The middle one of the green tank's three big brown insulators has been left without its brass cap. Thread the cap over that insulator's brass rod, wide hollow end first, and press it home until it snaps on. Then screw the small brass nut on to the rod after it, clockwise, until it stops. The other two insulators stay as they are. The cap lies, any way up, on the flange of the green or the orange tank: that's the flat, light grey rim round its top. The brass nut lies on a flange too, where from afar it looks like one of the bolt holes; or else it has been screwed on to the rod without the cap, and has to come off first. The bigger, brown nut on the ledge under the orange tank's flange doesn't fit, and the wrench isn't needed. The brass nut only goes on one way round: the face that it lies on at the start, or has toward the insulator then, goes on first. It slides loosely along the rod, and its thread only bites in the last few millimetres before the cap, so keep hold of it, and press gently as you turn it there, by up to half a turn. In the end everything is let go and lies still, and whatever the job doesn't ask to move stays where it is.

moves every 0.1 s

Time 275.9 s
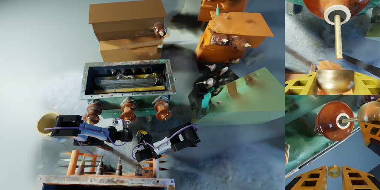C563 R497743303458543580417446485014 L473752303528588538590462521037

hold
hold
L501502506
L503503512500498500490
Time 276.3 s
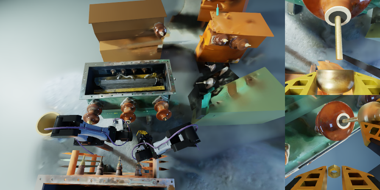C563 R497743303458543580417447485014 L473752304527588538590463522037

L503505517
L505505517
L507505515500502497490
L505505516501501497490
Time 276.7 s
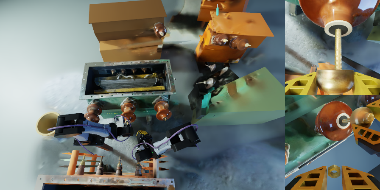C563 R497743303458543580417446485014 L474754309526589537590464524037

L502506514
L500507513
L498509518
L496510522503500500490
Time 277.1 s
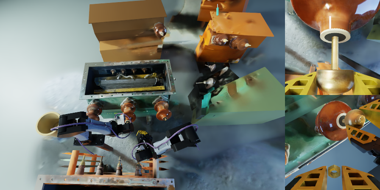C563 R497743303458543580417446485014 L475756312526590535590464524037

L495510525504500499490
L495510524504501499490
L496507518504501499490
L497506516504501499490
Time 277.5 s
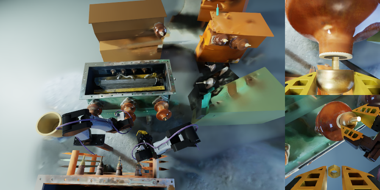C563 R497743303458544580417447485014 L474759318527590535590464525037

L496505514504501500490
L496504512504500499490
L496504512504500499490
L496504512504499499490
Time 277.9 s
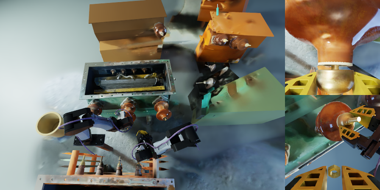C563 R497743303458544580417447485014 L474760321527590534590464524037

L496504513504499500490
L496504513504499500490
L496504512504500500490
L497504512504499499490
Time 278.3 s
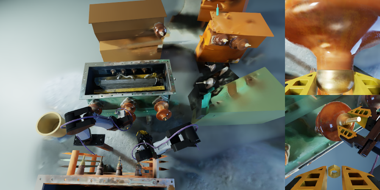C563 R497743303458544580417447485014 L474761323527590534590464523037

L496503511504499500490
L496502508504499500490
L496501507504499500490
L496501508504498500490
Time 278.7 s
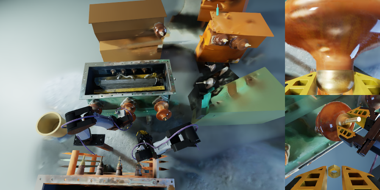C563 R497743303458544580417447485014 L474761323527590535590464523037

L496501507504498500490
L496501507504498500490
L496501507504498500490
L496501508504498500490
L496501507504498500490
L496501508504498500490
L496501507504498500490
L496501507504498499490
L496501507504498499490
L498501505502499500522
L499501502500500500522
L500501501500500500515
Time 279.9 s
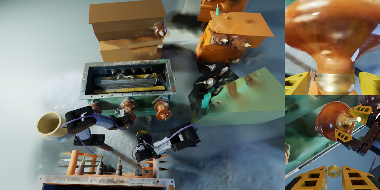C563 R497743303458544580417447485014 L474761324527590535590464523057

hold
L497489494
L493477489
R496502499501500496490 L485466486
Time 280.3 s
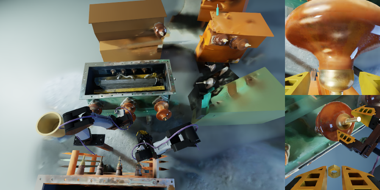C563 R497743303458544580417447485014 L473760324526590535591465523057

R491504499503501492490 L478461484
R491505499503501491490 L477474485
R492511501504501486490 L463489485498499505500
R496515502506501481490 L450499486498499507500
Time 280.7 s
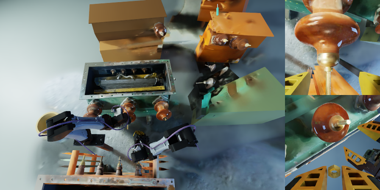C563 R491741302460544580415449486014 L469747321532588536589459522057

R494516502506501479490 L444499488498499506500
R493516501506501478490 L444497491498500504500
R495517502507501477490 L446498492498501504500
R497518503507501477490 L449502488497503505500
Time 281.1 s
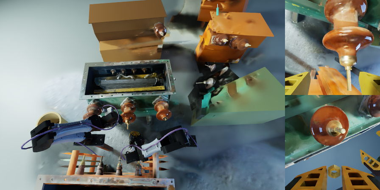C563 R485742302467546582409460486014 L456743322531587538587458525057

R496519503508501474490 L453504486496504506500
R494519502508501471490 L457506485496505506500
R491519502509502469490 L469509486495505506500
R494519502509502468490 L481512485495505506500
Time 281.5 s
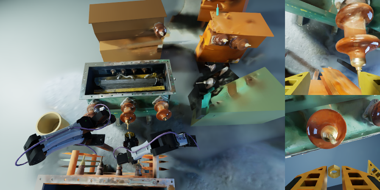C563 R476745301478547586403479486014 L444740321530587540588459525057

R504517504508501472490 L491512487495505504500
R509516506507501473490 L494512489496504503500
R510515507507502475490 L496510491497503502500
R504516505507502477490 L496509493498502502500
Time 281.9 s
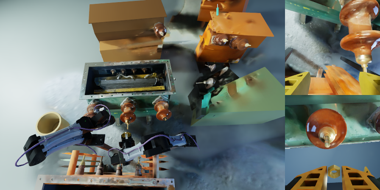C563 R472746301486546588401496487014 L442741320528589537589462523057

R507516505506501480490 L498507494
R513516507505501484490 L499503497
R515515510504502489490
R513516512503502492490
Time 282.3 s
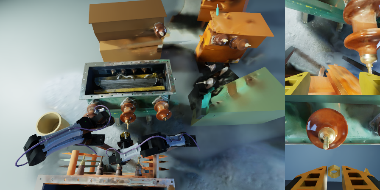C563 R471747302491545589401502488014 L441743319527589536590463524057

R511517512503503494490
R511518511503502494490
R510518507503501494490
R510518505503500494490
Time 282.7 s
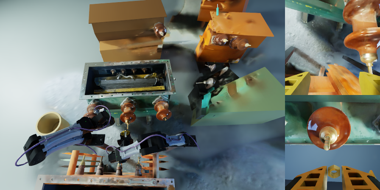C563 R472748304492545589400502491014 L442743318527589535590463523057

R510517503503500494490
R511517503503500493490
R511517503503500493490
R511517503503500493490
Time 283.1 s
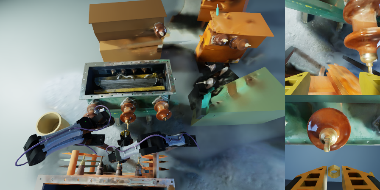C563 R472748304493545589400502491014 L442743318527589535590463523057

R510514503503500494490
R508508502502500496490
R505502502
R503499501
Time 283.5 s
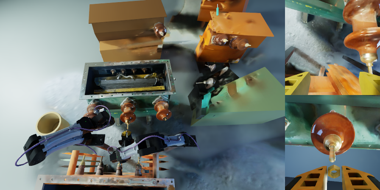C563 R474752305495545589401507491014 L442743318527589535590463523057

R502499501
R501498501
R501498501
hold
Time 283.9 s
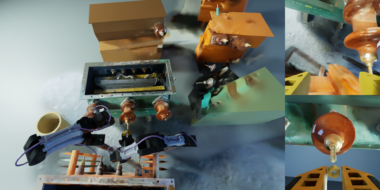C563 R474752305495544590401507491014 L442743318527589535590463523057

R501499501
R500500501501500499490
R499501503500501500490
R498502504500501502490
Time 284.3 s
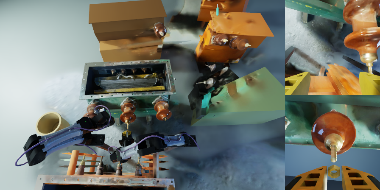C563 R474752305495544590401507491014 L442743318527589535590463523057

R498503506500502503490
R498504507500502504490
R499505506500502504490
R498505504499501504490
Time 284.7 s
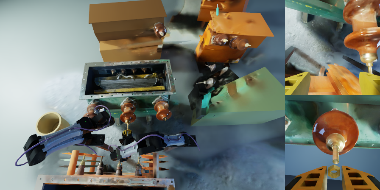C563 R475752307496543590400507493014 L442743318527589535590463523057

R497504502499501504490
R497504502499501503490
R496503501499500503490
R496503501499500503490
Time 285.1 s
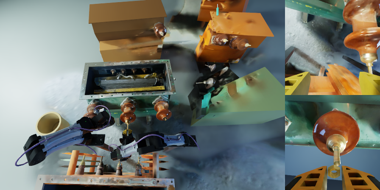C563 R475753308497543590400506493014 L442743318527589535590463523057

R496503501499500503490
R496502501499500503490
R495502501499501504490
R496501501499501503490
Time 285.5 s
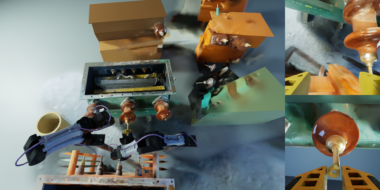C563 R475753308496543590400504494014 L442743318527589535590463523057

R497501501
R497501501
R497501501500500502490
R498501502500500502490
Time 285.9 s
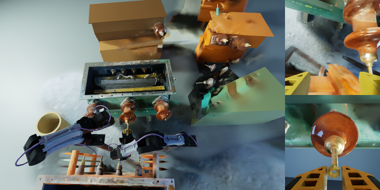C563 R474754309496544590400502494014 L442743318527589535590463523057

R499502502500501502490
R500502503
R501502504500501501490
R502502504
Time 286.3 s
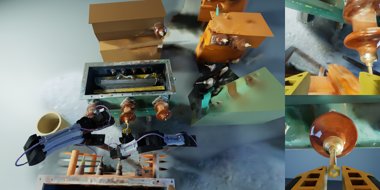C563 R474754309496544590400500495014 L442743318527589535590463523057

R502502503
R501500501
R500499500
hold
R495503505500501506490
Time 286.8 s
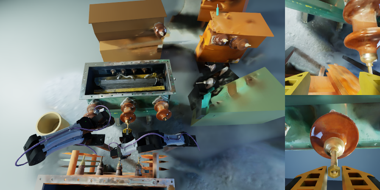C563 R474755310496544590400499496014 L442743318527589535590463523057

R490506509499503513490
R492508514499504515490
R492509515498505515490
R494508512498504513490
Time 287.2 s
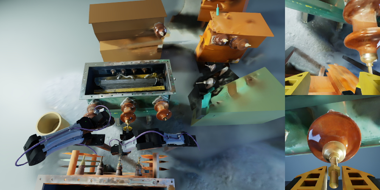C563 R474757315495543590401489500014 L442743318527589535590463523057

R495506510499503510490
R496505505499502507490
R496504504499501506490
R497504504499501506490
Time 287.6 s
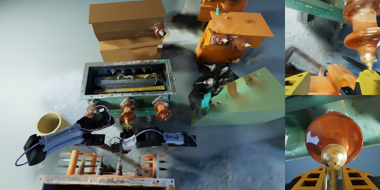C563 R474758317495543590401484502014 L442743318527589535590463523057

R498504506498502506490
R499505506498502504490
R500504504498502503490
R500504503498503505490
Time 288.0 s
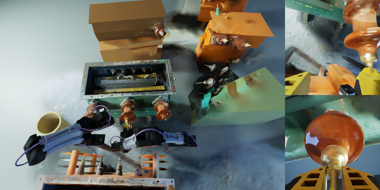C563 R474758318495542591402481503014 L442743318527589535590463523057

R500504503497504509490
R500504503497506513490
R500504503497508517490
R500504503496510519490
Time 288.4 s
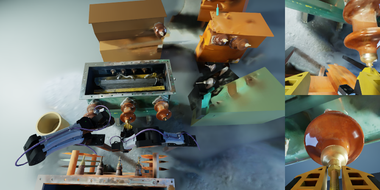C563 R474758319495541591404473507014 L442743318527589535590463523057

R500504503496510521490
R500504503496510521490
R500503502496510521490
R500503502496511522490
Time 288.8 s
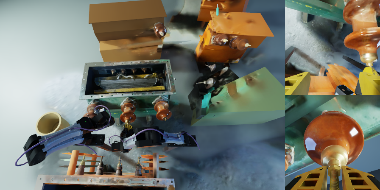C563 R474758319494541591411457514014 L442743318527589535590463523057

R500503502496511523490
R500503502496511523490
R500503502496512524490
R500503502495512525490
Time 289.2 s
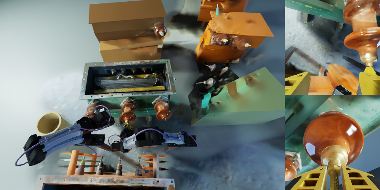C563 R474758319494541591421443521014 L442743318527589535590463523057

R500503502495513526490
R500503502495513527490
R500503502495514528490
R500503502495514529490
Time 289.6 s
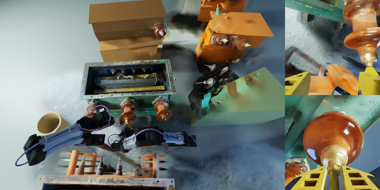C563 R474758319493541591434430527014 L442743318527589535590463523057

R500503502495514529490
R500503502495514529490
R500503502494515529490
R500503502494515530490
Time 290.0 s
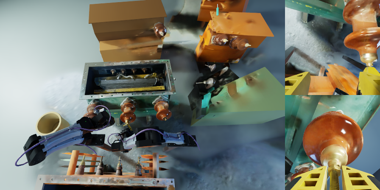C563 R474758319493540591448420531014 L442743318527589535590463523057

R500503502494515531490
R500503502494515531490
R500503502494516532490
R500503502494516532490
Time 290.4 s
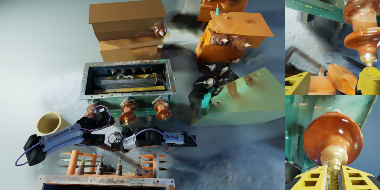C563 R474758319493540591468412536014 L442743318527589535590463523057

R500503502494516532490
R500503502494515531490
R500503502494515531490
R500503502494515532490
